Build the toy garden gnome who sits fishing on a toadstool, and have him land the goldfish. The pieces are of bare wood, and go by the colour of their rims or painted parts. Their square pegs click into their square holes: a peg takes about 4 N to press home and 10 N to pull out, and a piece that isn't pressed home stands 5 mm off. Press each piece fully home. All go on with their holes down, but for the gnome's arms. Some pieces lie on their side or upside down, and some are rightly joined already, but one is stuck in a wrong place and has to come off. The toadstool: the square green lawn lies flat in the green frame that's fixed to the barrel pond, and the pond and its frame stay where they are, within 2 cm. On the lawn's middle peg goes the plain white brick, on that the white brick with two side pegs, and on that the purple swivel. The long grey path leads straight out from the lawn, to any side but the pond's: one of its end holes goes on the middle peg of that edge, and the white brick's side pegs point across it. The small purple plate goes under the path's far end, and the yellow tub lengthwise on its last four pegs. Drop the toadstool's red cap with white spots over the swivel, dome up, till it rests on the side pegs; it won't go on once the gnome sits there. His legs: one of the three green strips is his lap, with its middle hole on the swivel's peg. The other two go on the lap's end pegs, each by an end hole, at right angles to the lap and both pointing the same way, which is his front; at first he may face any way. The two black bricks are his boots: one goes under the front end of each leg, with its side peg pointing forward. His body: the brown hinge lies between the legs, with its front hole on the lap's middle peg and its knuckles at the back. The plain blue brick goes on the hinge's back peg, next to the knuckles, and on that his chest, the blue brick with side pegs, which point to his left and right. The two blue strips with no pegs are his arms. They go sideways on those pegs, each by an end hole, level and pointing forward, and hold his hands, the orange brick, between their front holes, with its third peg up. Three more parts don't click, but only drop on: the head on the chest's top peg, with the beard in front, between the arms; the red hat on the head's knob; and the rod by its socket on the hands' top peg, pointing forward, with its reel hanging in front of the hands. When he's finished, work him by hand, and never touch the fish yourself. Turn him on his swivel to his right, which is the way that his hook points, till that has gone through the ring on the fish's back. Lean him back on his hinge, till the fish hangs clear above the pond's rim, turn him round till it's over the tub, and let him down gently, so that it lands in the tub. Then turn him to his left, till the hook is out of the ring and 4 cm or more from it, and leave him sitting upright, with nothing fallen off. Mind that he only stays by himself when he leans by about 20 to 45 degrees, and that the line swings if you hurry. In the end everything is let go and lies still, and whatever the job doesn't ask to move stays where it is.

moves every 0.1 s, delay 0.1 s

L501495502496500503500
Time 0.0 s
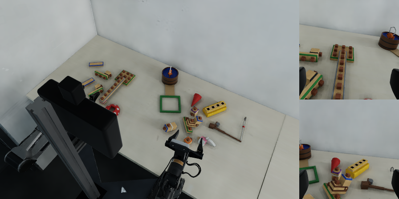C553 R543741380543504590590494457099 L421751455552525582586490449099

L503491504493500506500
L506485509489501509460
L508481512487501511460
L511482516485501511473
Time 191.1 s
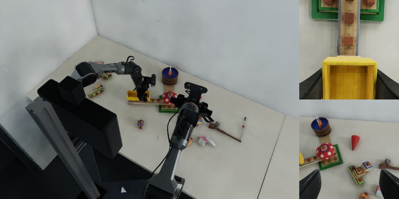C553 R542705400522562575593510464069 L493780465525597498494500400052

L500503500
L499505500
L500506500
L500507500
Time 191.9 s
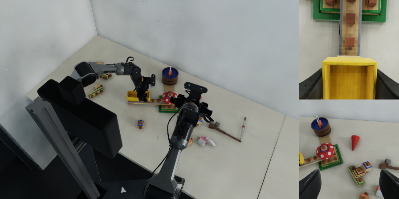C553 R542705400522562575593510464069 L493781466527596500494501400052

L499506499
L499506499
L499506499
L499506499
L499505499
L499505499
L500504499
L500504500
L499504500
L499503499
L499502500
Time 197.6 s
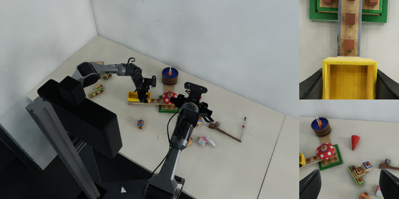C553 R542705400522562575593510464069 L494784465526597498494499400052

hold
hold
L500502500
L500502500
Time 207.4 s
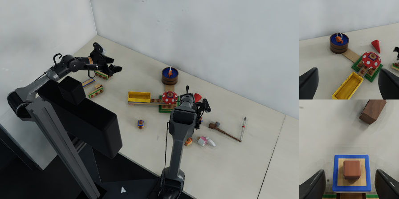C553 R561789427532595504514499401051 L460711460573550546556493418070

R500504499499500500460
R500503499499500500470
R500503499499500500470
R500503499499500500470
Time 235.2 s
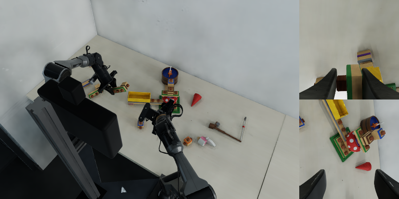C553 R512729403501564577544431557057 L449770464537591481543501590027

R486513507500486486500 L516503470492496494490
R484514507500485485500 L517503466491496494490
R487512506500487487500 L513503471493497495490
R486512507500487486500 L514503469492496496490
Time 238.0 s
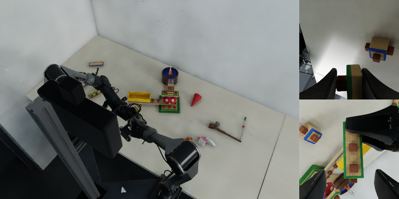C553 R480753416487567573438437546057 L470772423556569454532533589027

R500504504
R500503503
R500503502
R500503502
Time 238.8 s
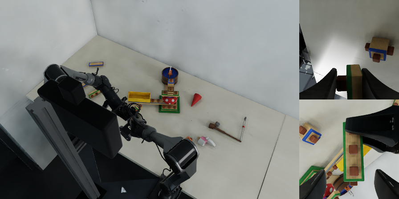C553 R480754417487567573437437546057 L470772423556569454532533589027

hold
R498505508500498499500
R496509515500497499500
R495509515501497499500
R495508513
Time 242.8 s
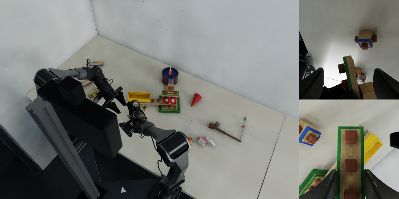C553 R483762425491568573443437552031 L462763431556573460542517589057

R537491502498523511490 L496490514521514494500
R538491502498525512490 L497490516523515494500
R536491502498525512490 L497490517524514494500
R534490503499524512490 L498489518524514494500
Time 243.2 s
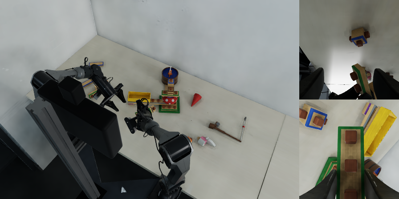C553 R494760425502570571463434565031 L461760434555576466555498583057

R532489503500524513490 L499489518525514494500
R531489503500524513490 L499488518525514494500
R530489503500524513490 L500487518525514494500
R529490503500524514490 L500486518525514494500
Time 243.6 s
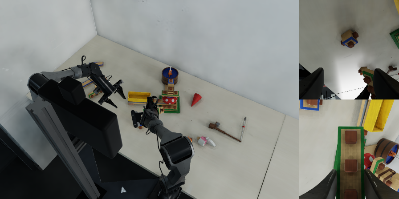C553 R504759426511573568489433574031 L460758438555580475566477571057

R527490502500524514490 L500485519525514495500
R525491502500524514490 L500485518526514495500
R524490503500523514490 L501484518526514496500
R523491503500523515490 L501483518526514496500
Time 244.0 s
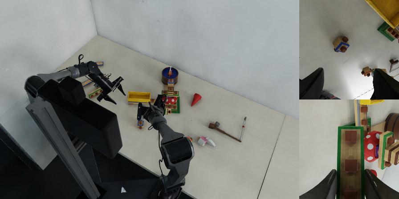C553 R513758426519576562517435574031 L460754442556581485574459553057

R522493503500523515490 L501481519526514496500
R521494503500523515490 L501480518526514496500
R520495504500522515490 L501479518526514496500
R518495505500522515490 L502479518526514497500
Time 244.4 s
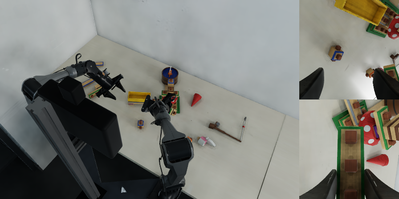C553 R520756426521580556544441567031 L460750446558581495579446529057

R517495506500522516490 L502477518527513497500
R516495507501522516490 L501477517527513497500
R516495509501522517490 L501475517527513497500
R515495510501521517490 L501474517527513498500
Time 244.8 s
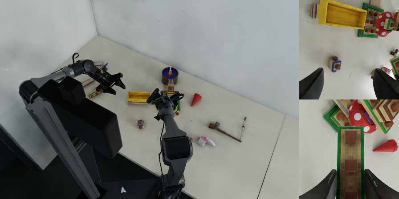C553 R525755428520584551567451555031 L460745449560580506580440504057

R515494512502521517490 L501473516527513498500
R515494513502521517490 L501472516527512498500
R515494515503521517490 L501471515528512498500
R515494517503521517490 L501470515528512498500
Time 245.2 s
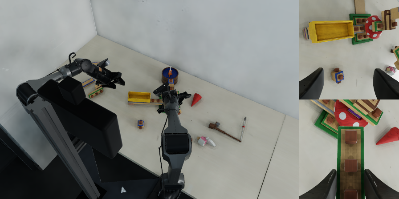C553 R529753431516587547586464537031 L461739453563576516578441477057

R515495520503520517490 L501469514528512499500
R516495523504520518490 L500468514528511499500
R517498527505520518490 L500467513528511499500
R518500530506520518490 L500466512529511499500
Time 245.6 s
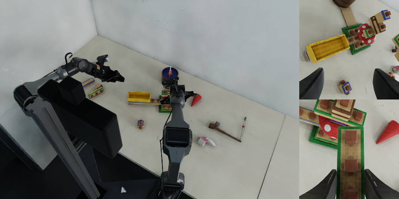C553 R534753437510588546597481517031 L461732456566571525573450453057

R514508532505517515490 L500466511528510499500
R511513532505514511490 L499468510525508499500
R508513529505511508490 L499471509521506499500
R504511521505508504490 L499471508521506500500
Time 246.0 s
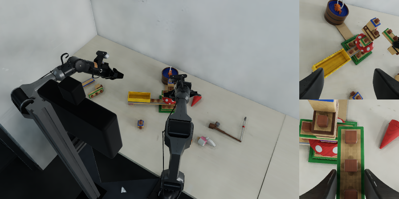C553 R537757446504588547600496500031 L461725458569564534566464435057

R500508514505505502490 L499471507521506500500
R498507510504503501490 L499472507521506499500
R499505506503501500490 L499477507515504499500
R499502504 L499479506513503499500
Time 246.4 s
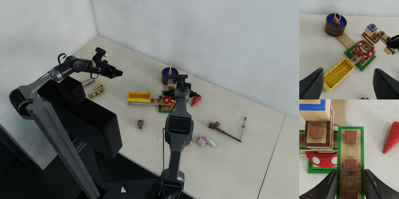C553 R536761449504588548600499495031 L460720459570560539562476425057

R501500504 L499479505512502498500
R501498504 L498479505513502498500
R501498504 L498478506514502498500
R502498504 L499478505514502499500
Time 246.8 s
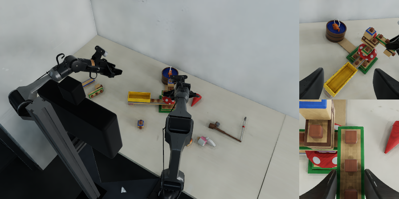C553 R536762449504587548600499495031 L460717459572557541559483421057

R501499503 L499479505513502499500
L499482505510501498500
L499485505508501498500
L499486504506500498500
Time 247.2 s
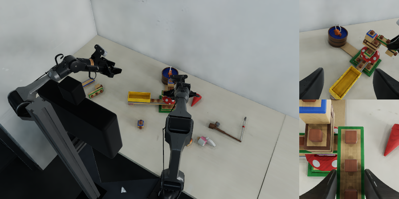C553 R536761450504587550600499494031 L460714459572554543557490418057

L500487504505499497500
L500487504504499497500
L499487504504499497500
L499489503504499498500
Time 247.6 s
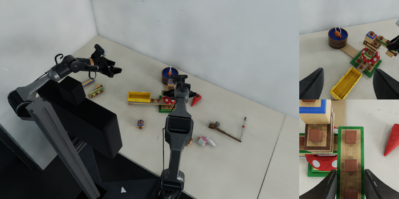C553 R536761450504587550600499494031 L460713459573553544556491418057

L499493502503499498500
L499497502
hold
hold
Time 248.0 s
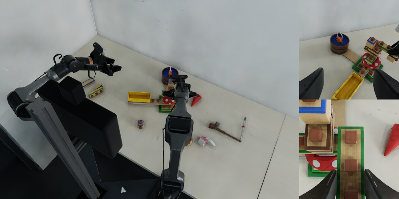C553 R536761450504587550600499494031 L460711460573550546557493418057

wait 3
R498499500
R496499500
R496499500
R497499500
R498500500
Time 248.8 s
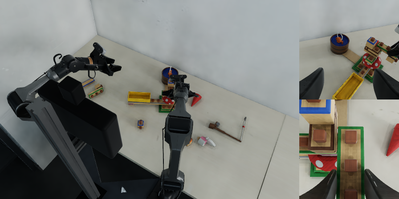C553 R535761451504587550600499494031 L460711460573550546557493418057

R499501500
R499502500
R499503500
R500502500
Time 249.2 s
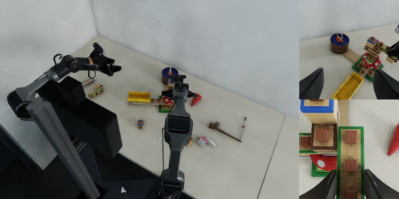C553 R534762450504587550600500494031 L460711460573550546557493418057

hold
hold
hold
hold
hold
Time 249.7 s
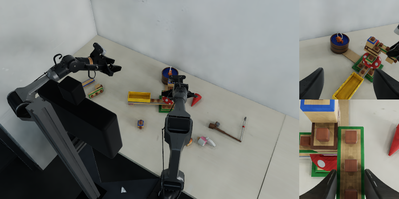C553 R534762450504587550600499494031 L460711460573550546557493418057

R500501500
R500502500
R499504500
R499504500
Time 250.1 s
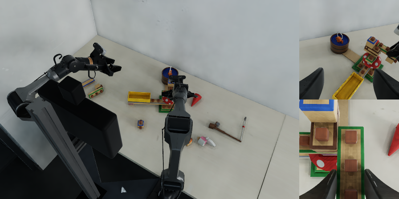C553 R534763450504586550600499494031 L460711460573550546557493418057

R499505500
R500505500
R500505500
R500505499
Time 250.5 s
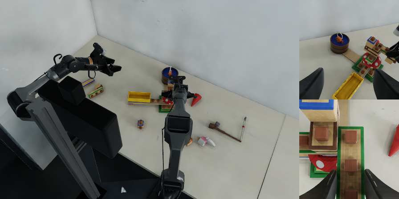C553 R534764451504586551600499494031 L460711460573550546557493418057

R499505498
R499504498
R500502499
R500502499
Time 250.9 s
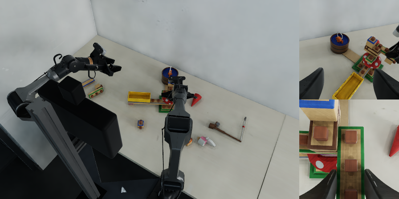C553 R534765451504586551600499494031 L460711460573550546557493418057

R500502499
R500502499
R500502499
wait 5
R499503500
R500506500
R500512498497500501490
R499516495495500501490
R498519492494500501490
R498521490492500501490
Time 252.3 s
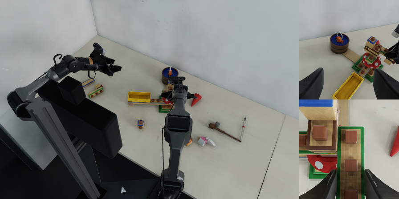C553 R534766451504586550600499494031 L460711460573550546557493418057

R499520491495500501490
R499518492497500500490
R499516491494500501490
R499515490489500501490
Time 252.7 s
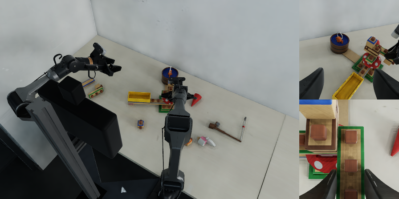C553 R534766451504586550600499493031 L460711460573550546557493418057

R499515490491500502490
R500516491495500502490
R499517491496500500490
R498517490495499498490
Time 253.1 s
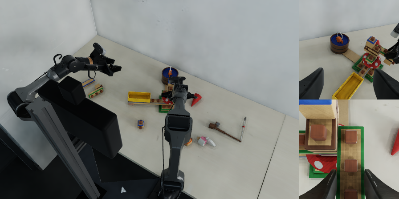C553 R534766451504587549600500493031 L460711460573550546557493418057

R499516491495500499490
R500517490495500500490
R501508495498500501490
R502499500502500500490
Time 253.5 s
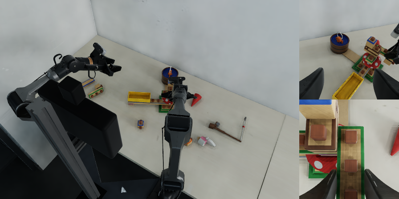C553 R534766451504587549600499494031 L460711460573550546557493418057

hold
hold
hold
hold
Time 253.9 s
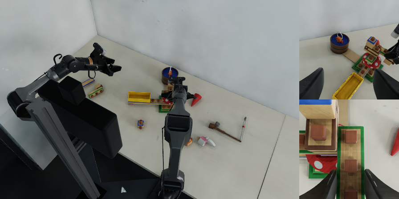C553 R534766451504587550600499493031 L460711460573550546557493418057

hold
hold
hold
hold
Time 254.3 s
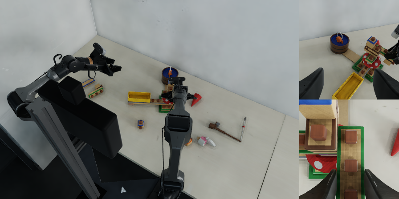C553 R534766451504586550600499493031 L460711460573550546557493418057

R500500500499500500520
R500500500499500500520
R500500500499500500516
hold
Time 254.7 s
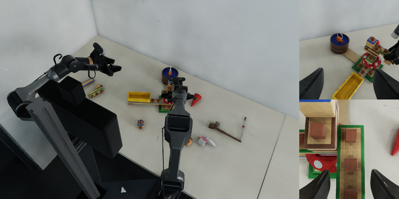C553 R534767451504587550600499494048 L460711460573550546557493418057

R500498501
R500497501
R500497502
R500491498 L495511509499499506500
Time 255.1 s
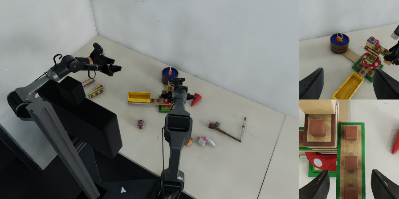C553 R534767450504587549600499494049 L460711460573550546557493418057

R500485494 L489523517499497511500
R500480490 L486533523498496515500
R500470485 L483539523497497517496
R501464481 L480542523496497519500
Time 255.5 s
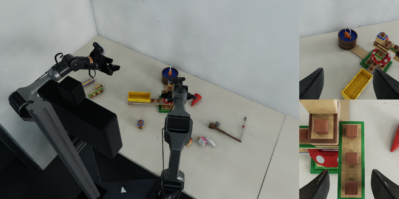C553 R534764449503587548600499494049 L457716465567555549560497420057

R501461478502501500500 L478541521496498519500
R504460476503503500509 L477540519495498518500
R506459475504504500509 L474541518495498518500
R507461475504504500505 L473540517494499518500
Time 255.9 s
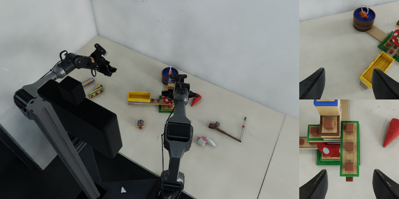C553 R534752443504586551600500493055 L450727473555568549563504423054

R508463473504505501500 L471540514493499518500
R509464472505506501500 L470540512492500517500
R509465472505506501500 L470540510491500516500
R508465471506506501500 L468540508490500516500
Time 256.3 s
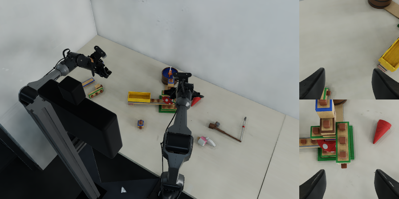C553 R537739435506584555599500488057 L441738478542578546564510424054

R507466471507507502500 L467539505489500515500
R507467470507507502500 L466538503489500515500
R506467469508507502500 L466538500488501514500
R505468468508507502500 L466538498487501513500
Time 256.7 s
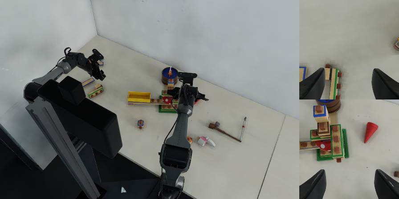C553 R540728426510579560598501482057 L431749481530587539564512424054

R504469467508508502500 L465538497487502513500
R503471466509508502500 L465538493486502512500
R502472465509508502500 L465538491485502511500
R502472465509508502500 L466537489485502510500
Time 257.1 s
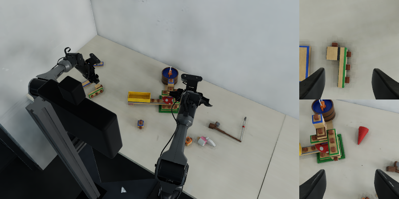C553 R542717416515573566597504474057 L420760481520594528563510423054

R500475467509507502500 L470535487485502508500
R499480471508506502500 L476532487487503506500
R498484475507506502500 L480528487489503505500
R498488480506505501500 L484523488490503504500
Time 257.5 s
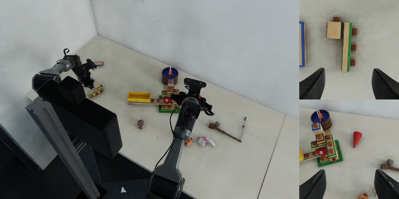C553 R543709405519567572594507468057 L412770479514598516563504422054

R498490483505504501500 L487519491492502504500
R499494489504503501500 L491513494494502503500
R499498493 L494512495496502502500
R499500497 L497512496497502502500
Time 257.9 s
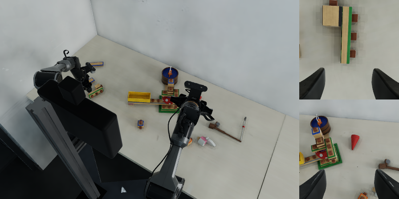C553 R542706401522563574593509465057 L409774477512599510562501421054

L498513497498501502500
L498513498
R499499499 L498513498
L499513497497501501500
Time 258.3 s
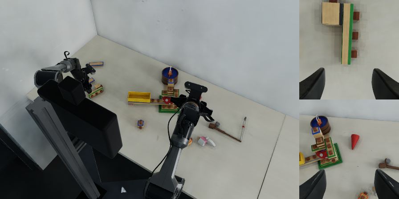C553 R542706400522563574593510464057 L408777477511599510562501421054

L499510497497502501500
L499507496497502501500
L499505496
L499505496
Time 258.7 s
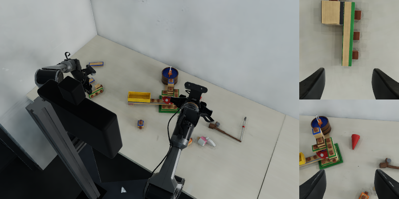C553 R542706400522563574593510464057 L408779477511599510562501421054

L499505496
L499504496
L499503497
L499502498
L500501498
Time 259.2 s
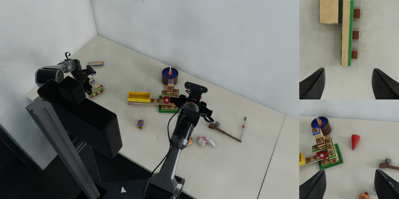C553 R542706400522563575593511464057 L408780477511599508561500421054

hold
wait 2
L502509500
L503517501
L504523502
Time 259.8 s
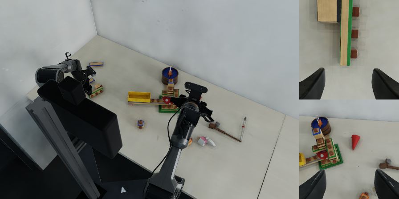C553 R542706400522563575593511464057 L408781476510599507561499421054

L505525505502501500500
L505522506
L505520506
L505518506
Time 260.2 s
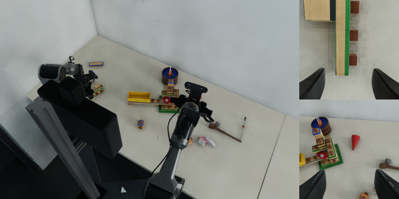C553 R542706400522563575593511464057 L408789476509599506560499420054

L505518506
L504513505
L503508504
L503503504502499499460
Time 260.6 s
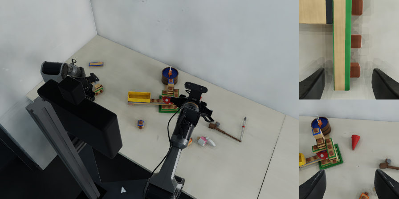C553 R542706400522563575593511464057 L409795476509599506559499420054

L502501503501499499460
L502500503501499499461
L502500503501499499475
L502500503501499499475
